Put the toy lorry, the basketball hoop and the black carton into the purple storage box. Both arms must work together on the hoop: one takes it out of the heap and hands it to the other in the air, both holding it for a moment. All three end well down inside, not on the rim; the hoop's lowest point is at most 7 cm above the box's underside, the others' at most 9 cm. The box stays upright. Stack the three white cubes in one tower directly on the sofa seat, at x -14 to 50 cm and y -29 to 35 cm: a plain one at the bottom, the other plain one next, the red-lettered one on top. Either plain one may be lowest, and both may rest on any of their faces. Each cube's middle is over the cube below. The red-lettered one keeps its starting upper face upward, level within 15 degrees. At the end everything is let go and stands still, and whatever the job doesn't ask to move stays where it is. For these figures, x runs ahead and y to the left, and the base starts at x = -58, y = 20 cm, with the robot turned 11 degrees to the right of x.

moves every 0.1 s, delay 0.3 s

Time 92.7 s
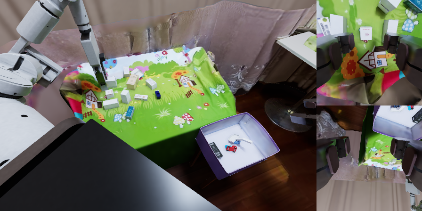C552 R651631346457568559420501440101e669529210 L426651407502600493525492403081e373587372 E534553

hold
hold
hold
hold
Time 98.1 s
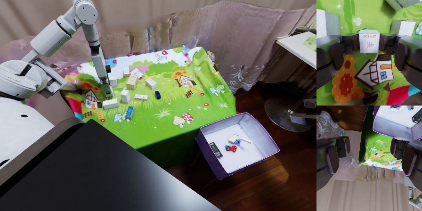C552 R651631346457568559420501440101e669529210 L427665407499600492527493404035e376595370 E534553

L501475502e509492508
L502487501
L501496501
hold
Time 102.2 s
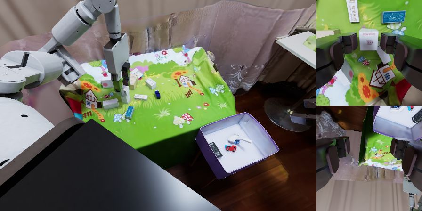C552 R651631346457568559420501440101e669529209 L453652397495600494473492404063e398588382 E534553

L506466513501500499518
L505471512500500500516
L504477510500500500510
L503488505
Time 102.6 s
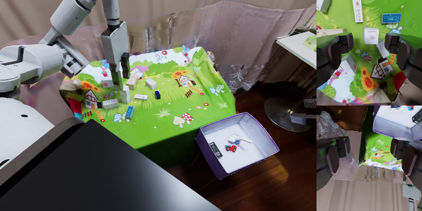C552 R651631346457568559420501440101e669529209 L455639402496600494474493404092e402581384 E534553

L502496501
hold
hold
hold
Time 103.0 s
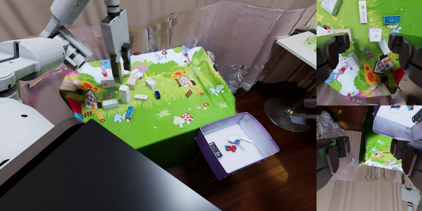C552 R651631346457568559420501440101e669529209 L456633404496600494474493404102e405576386 E534553

hold
hold
hold
hold
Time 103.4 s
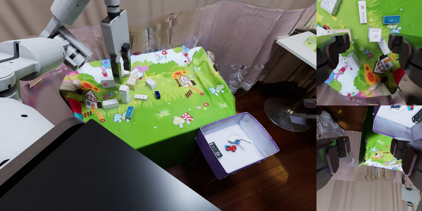C552 R651631346457568559420501440101e669529209 L456633404496600494474493404102e405576386 E534553

hold
hold
hold
hold
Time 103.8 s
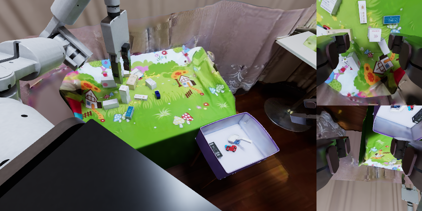C552 R651631346457568559420501440101e669529209 L456633404496600494474493404102e405576386 E534553

hold
hold
hold
hold
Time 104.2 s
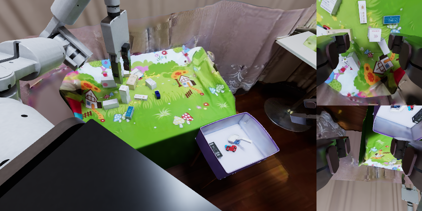C552 R651631346457568559420501440101e669529209 L456633404496600494474493404102e405576386 E534553

done
